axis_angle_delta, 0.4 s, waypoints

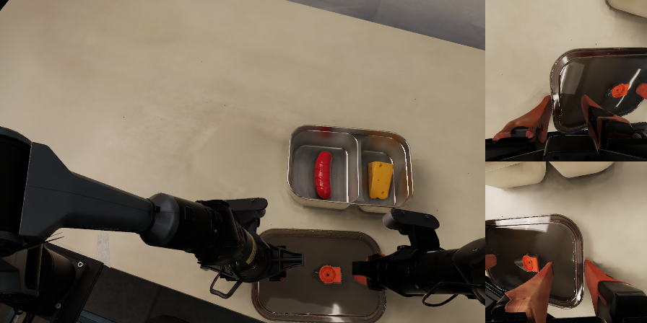R 178 -209 21, 2 36 -93, 25 -91 -34, 45. L 126 -30 20, 7 -31 -95, 27 -91 31, 46. Camera -9 -38 720, 41 14 -90, 32 -95 0

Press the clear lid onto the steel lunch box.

right position: -1.0 1.0 1.3; rotation: 0.65 0.74 0.17 2.8; gripper: 4.5
left position: 0.4 -1.4 1.5; rotation: -0.86 -0.46 -0.23 2.2
